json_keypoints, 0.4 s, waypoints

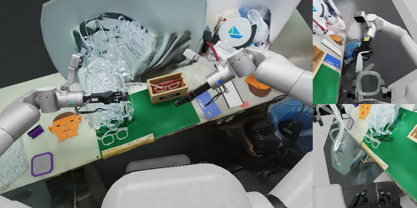R 355 -104 226, -21 81 -55, 54 -37 -75, 17. L 386 98 284, -7 -100 -6, -64 0 76, 46. Camera 119 20 844, 37 -5 -93, -15 -99 0
{"right": {"points": [380.4, -200.8, 291.8, 345.0, -97.1, 239.5, 364.8, -110.8, 211.8]}, "left": {"points": [394.0, 217.2, 291.3, 364.8, 97.6, 309.7, 407.3, 97.7, 259.2]}}

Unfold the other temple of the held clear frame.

{"right": {"points": [378.2, -187.3, 287.0, 346.1, -79.1, 242.5, 365.5, -90.9, 214.5]}, "left": {"points": [390.9, 225.1, 285.1, 381.9, 105.3, 292.9, 393.8, 105.0, 276.9]}}
